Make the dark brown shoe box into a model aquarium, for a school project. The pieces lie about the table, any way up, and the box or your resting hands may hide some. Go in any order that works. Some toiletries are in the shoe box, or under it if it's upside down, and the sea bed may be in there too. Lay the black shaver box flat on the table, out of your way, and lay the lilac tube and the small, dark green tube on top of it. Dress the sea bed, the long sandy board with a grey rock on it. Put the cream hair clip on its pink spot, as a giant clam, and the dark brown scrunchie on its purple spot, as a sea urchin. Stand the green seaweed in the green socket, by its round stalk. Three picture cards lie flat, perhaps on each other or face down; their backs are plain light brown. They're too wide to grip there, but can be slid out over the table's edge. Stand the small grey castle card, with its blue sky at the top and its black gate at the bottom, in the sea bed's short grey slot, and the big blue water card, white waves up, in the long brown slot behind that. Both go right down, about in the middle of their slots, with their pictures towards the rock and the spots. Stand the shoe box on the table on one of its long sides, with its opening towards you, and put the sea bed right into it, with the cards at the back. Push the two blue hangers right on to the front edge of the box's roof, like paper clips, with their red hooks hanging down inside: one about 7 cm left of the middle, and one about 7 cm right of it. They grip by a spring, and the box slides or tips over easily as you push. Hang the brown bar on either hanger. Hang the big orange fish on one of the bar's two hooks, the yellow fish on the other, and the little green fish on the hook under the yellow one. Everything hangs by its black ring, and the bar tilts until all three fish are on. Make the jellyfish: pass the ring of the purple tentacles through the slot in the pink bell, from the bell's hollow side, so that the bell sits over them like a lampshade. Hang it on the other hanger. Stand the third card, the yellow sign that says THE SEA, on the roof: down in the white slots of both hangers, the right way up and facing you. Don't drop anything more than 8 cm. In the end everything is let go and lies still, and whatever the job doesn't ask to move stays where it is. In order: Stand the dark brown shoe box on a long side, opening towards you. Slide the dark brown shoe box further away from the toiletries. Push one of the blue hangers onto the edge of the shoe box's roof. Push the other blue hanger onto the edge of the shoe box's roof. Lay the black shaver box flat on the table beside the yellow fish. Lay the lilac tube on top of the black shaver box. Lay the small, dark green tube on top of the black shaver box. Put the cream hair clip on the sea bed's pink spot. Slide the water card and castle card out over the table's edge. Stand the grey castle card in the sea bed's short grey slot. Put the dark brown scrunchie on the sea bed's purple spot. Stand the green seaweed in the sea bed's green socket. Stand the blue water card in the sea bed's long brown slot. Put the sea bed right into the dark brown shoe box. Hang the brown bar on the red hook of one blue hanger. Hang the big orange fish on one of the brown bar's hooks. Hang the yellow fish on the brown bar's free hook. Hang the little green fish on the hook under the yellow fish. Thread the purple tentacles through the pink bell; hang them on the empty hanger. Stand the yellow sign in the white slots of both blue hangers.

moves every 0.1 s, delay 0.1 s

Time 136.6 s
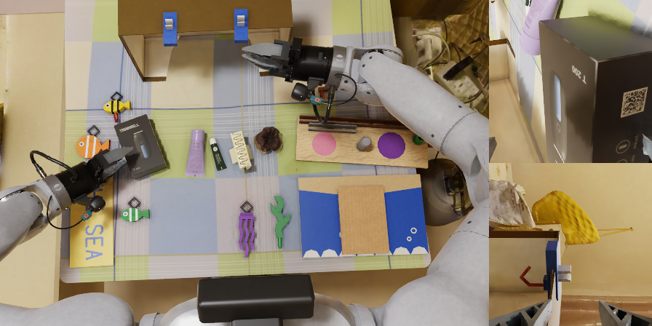C577 R496714351402499519501400501023e595676281 L432766315570542558460590483076e384672235

L490452497
L494467501
L498489501
hold
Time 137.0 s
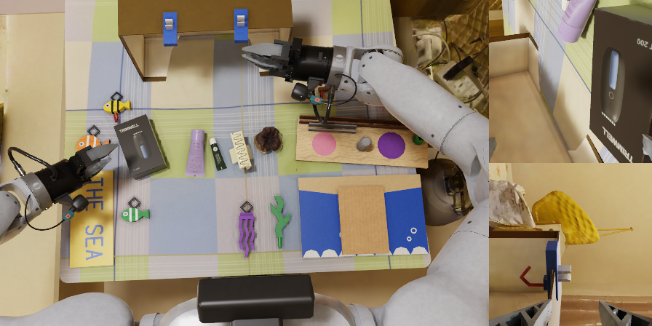C577 R496714351402499519501400501023e595676281 L428753314570542558460590484076e382663230

hold
hold
hold
hold
hold
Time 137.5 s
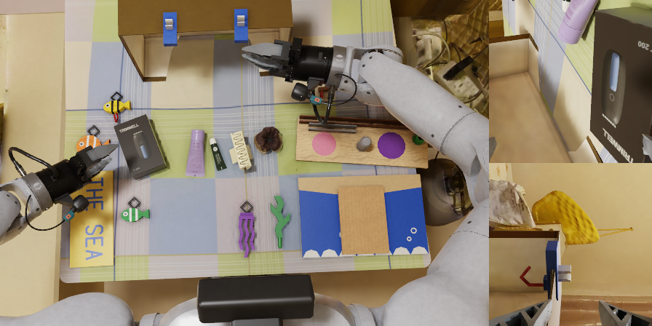C577 R496714351402499519501400501023e595676281 L429753314570542558460590484076e382662229

L509497502497504507470
L519493505495507514470
L525485510497509515483
L526488508496509515500
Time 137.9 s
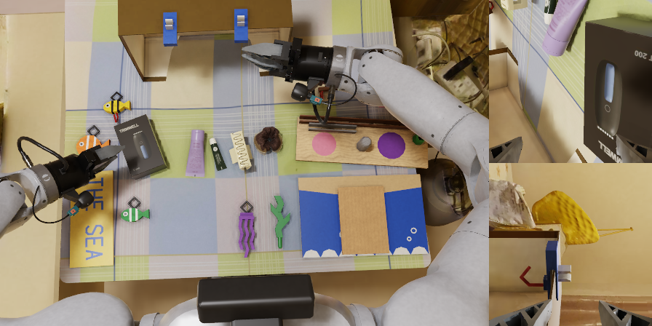C577 R496714351402499519501400501023e595676281 L433753315567555550447582480048e382660229

L525493509496509515500
L527496509496509514500
L528499509496509515500
L528501509496509515500
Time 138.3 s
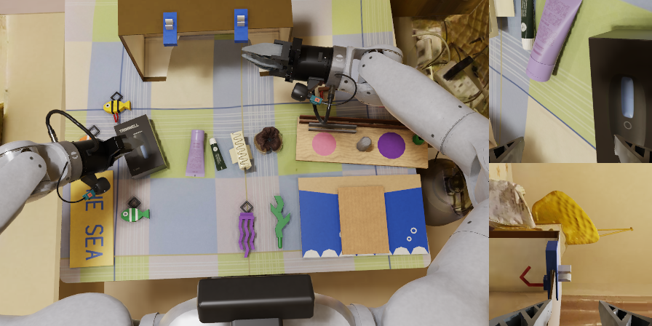C577 R496714351402499519501400501023e595676281 L441753317556574536426565481047e382662233

L529501509496509514500
L529503509495510514500
L529504509495510514500
L528504510496509515500
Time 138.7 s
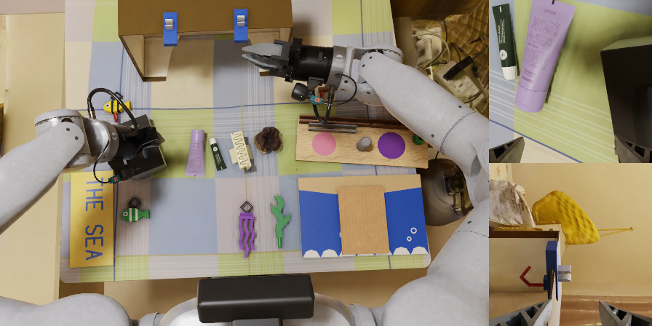C577 R496714351402499519501400501023e595676281 L451756320541588522411545486047e386668244

L527507509496509515500
L528510508495509514500
L526513507495509514500
L523513507496508512500
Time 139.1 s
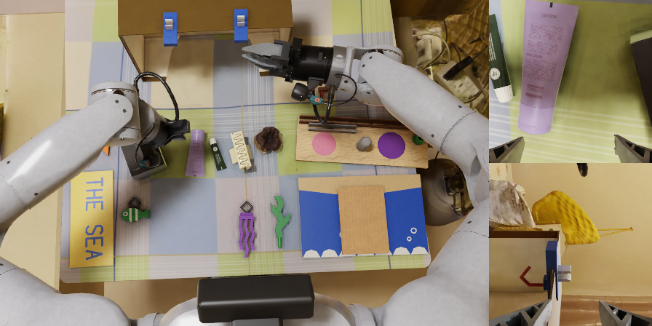C577 R496714351402499519501400501023e595676281 L460759323522597511403522495047e394675261

L518512505496506509500
L513511504497504507500
L510509503498503506500
L508508502498503505500
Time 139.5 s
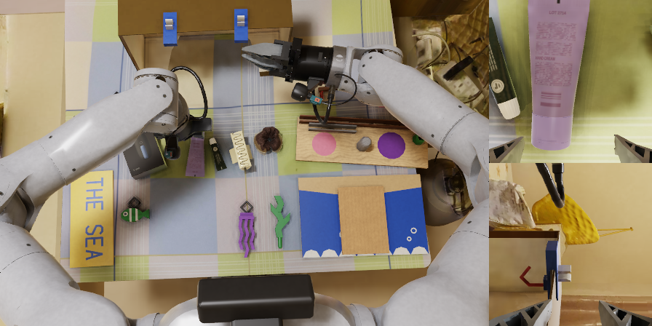C577 R496714351402499519501400501023e595676281 L466764325509599504400509501047e404679272

L507506502499503504500
L506505502499502504500
L505505502499502503500
L505506502499502503500
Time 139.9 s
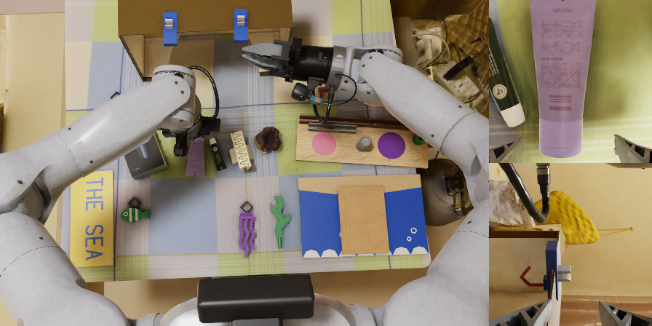C577 R496714351402499519501400501023e595676281 L469767326504600502400504505047e409680276

L504506502499502504500
L504503501
L502501501
Le501495503
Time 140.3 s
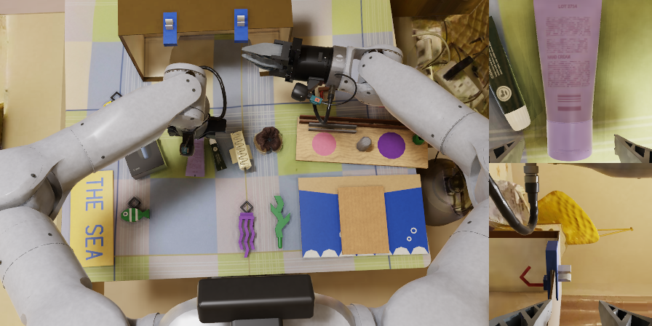C577 R496714351402499519501400501023e595676281 L470768326500600500400500507047e413681278

Le500495503
hold
hold
hold
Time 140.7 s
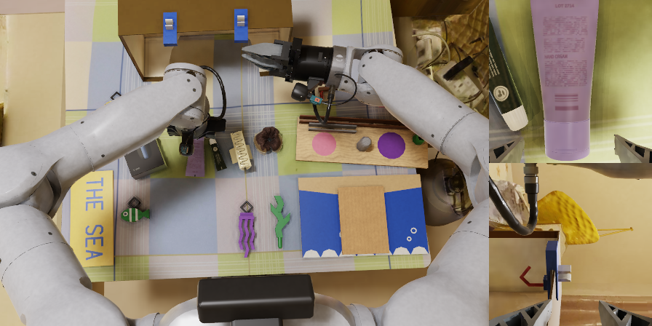C577 R496714351402499519501400501023e595676281 L470768326500600500400500507047e413680279

L500510492
L499520485500498500500
L498523485
L499520492
L500515497
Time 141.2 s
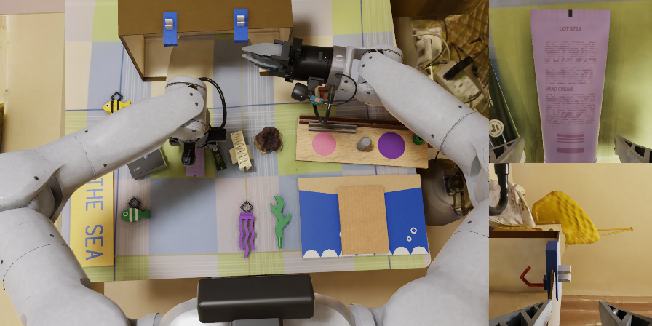C577 R496714351402499519501400501023e595676281 L470775322500600501400500505047e413682277

L500512498
L500507500500500500460
L499503500500500500460
L500501500500501500469
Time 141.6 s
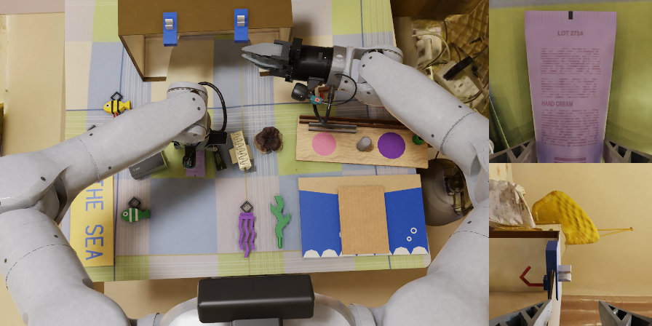C577 R496714351402499519501400501023e595676281 L470779322500600500400500505030e414684277

L500501500500501500473
L499501500500500500473
L499501500500500500473
L499492499
L499483499
